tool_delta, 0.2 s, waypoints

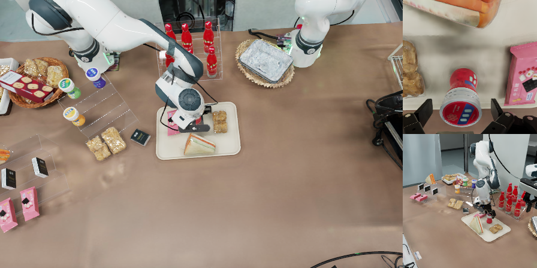R -71 985 496, -2 94 34, -100 0 -6, 86. Camera 1054, -4 93 37, 100 4 0

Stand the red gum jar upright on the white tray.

R499500480500500500501
